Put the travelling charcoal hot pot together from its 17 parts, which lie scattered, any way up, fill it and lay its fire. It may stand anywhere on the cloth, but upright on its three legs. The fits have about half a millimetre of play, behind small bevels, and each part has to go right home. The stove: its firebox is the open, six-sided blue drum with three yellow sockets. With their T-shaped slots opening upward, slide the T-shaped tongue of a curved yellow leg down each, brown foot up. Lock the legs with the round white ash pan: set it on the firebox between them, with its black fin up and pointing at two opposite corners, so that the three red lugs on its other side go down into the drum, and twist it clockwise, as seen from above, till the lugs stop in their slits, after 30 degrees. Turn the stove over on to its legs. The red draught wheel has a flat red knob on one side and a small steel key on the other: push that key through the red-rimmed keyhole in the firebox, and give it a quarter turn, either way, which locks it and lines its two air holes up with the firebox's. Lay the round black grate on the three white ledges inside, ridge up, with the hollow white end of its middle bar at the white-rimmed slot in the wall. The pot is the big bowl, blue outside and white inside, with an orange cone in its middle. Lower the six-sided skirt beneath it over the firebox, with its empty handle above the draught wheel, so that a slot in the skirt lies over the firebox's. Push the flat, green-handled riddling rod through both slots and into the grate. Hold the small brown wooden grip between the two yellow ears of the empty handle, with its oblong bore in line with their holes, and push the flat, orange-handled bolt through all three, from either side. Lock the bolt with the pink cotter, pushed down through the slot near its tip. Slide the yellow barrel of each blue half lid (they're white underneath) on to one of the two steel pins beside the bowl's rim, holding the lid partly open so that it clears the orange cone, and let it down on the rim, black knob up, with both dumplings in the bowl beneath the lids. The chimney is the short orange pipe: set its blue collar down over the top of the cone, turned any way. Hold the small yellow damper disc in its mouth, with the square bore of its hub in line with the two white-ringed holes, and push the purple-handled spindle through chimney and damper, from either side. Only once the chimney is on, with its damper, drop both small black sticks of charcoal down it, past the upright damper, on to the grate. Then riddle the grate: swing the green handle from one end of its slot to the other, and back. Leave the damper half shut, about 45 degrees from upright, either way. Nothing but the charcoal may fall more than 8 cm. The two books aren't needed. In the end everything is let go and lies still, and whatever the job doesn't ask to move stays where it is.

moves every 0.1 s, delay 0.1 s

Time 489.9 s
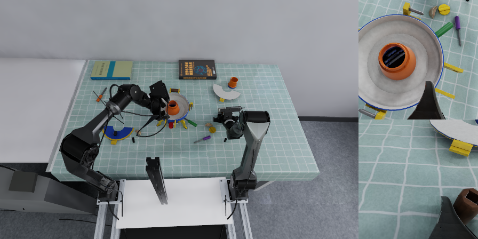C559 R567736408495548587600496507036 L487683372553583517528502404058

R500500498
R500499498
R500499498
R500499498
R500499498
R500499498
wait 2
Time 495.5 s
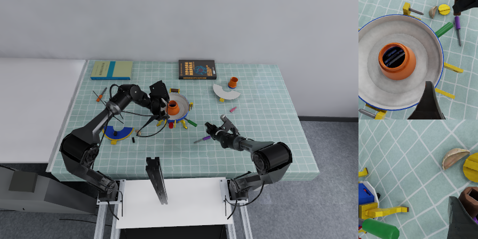C559 R542726371477577559567556452020 L487683372553583517528502404058

R476500480484511515490
R476500479484510515490
R476499478483511514490
R476498476483511514490
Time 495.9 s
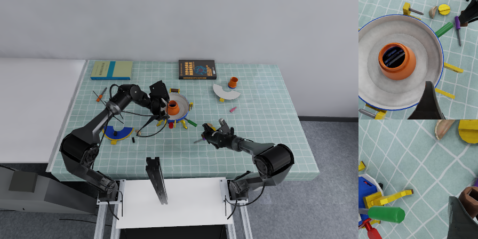C559 R535727364470582548551556435020 L487683372553583517528502404058

R476497474482511513490
R477497473482510511490
R476496473481510510490
R475496473481509510490
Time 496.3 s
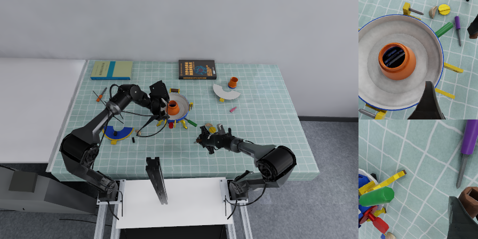C559 R528726355464586536533548419020 L487683372553583517528502404058

R470497476481509509490
R465498478480509509490
R459500482479509509490
R457503483479509508490
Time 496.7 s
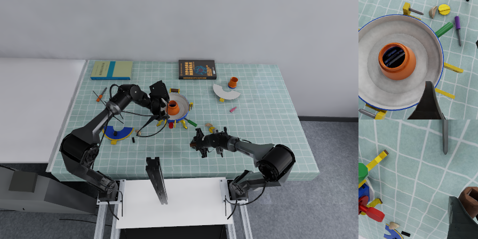C559 R518725348458588523520534408020 L487683372553583517528502404058

R466504487484506506490
R466504486484506505490
R463505484483506505490
R467504486485505504490
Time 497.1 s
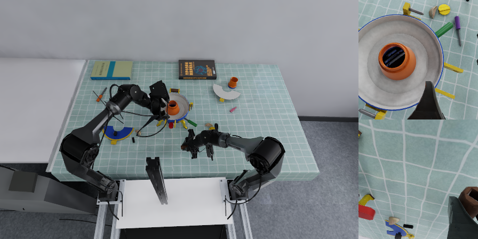C559 R506726345452587512511520403020 L487683372553583517528502404058

R471508485486504503490
R474510486487503502490
R478509488489502502490
R483511491492502502490
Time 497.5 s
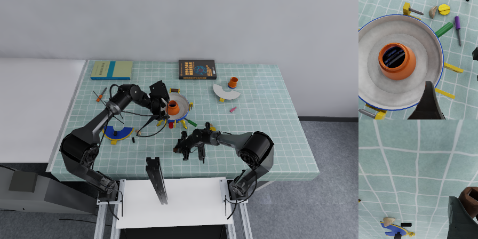C559 R497728342450586503505507400020 L487683372553583517528502404058

R488513493495501501490
R490513495497500501490
R493512497
R495511499
